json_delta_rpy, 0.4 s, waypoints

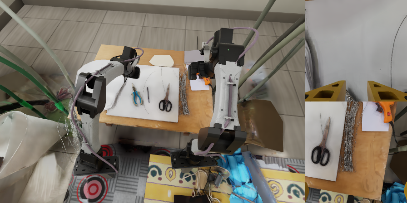R 276 -276 309, 45 -1 -89, -1 -100 0, 94. L 491 39 85, 49 -18 -85, -30 -95 3, 20. Camera -189 -33 878, 52 -2 -85, -6 -100 -1

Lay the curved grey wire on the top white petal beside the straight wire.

{"right": {"position": {"x": 0.1, "y": 0.1, "z": 0.2}, "rotation": {"roll": 0.0, "pitch": -0.1, "yaw": 0.0}}, "left": {"position": {"x": -5.7, "y": -59.8, "z": -35.0}, "rotation": {"roll": 1.7, "pitch": 2.8, "yaw": -1.6}, "grip": 0.22}}
